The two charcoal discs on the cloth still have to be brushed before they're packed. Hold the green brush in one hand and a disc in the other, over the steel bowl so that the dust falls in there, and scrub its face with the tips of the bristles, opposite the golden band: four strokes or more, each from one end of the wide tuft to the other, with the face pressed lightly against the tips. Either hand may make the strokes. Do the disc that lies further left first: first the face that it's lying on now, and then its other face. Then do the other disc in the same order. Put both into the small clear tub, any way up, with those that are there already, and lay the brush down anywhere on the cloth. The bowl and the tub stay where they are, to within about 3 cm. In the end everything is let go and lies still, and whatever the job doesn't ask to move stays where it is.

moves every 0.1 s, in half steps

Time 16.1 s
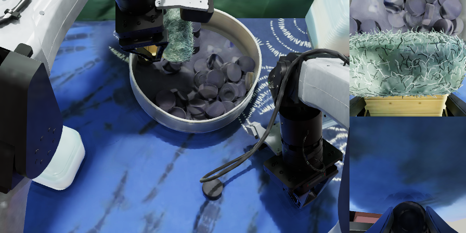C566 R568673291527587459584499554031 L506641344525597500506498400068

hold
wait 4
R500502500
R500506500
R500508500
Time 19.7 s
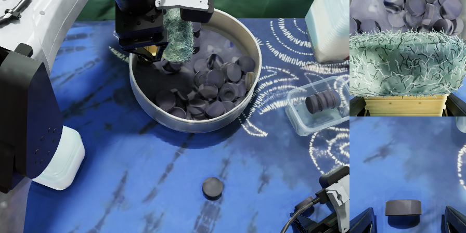C566 R570673288463572559584499554068 L506641344525597500506498400068

R496496502
hold
hold
hold
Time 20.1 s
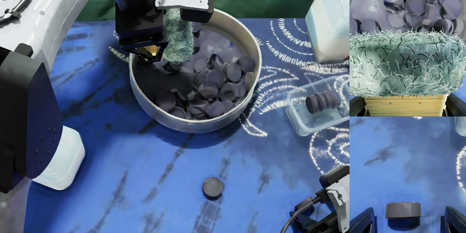C566 R570672289463571560585499553068 L506641344525597500506498400068

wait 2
R500506498
R498510496
R496516494
R495520492
R498516496
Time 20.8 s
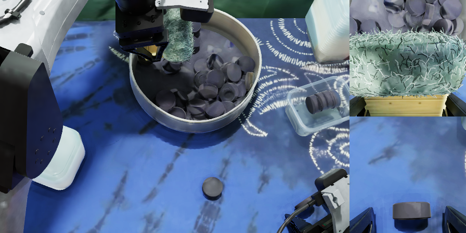C566 R568674288462570560585500553068 L506641344525597500506498400068

R500510498
R504506500
R504506500
R504506500500498498460
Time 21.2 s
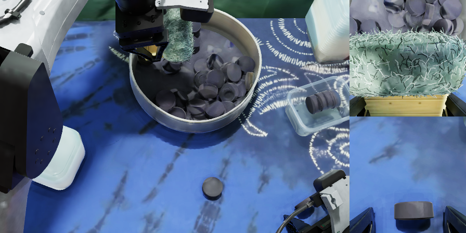C566 R568674288462570560585500553058 L506641344525597500506498400068

R504506500500498498460
R502504498500498498460
R502502498500498498470
R502502498500500498471
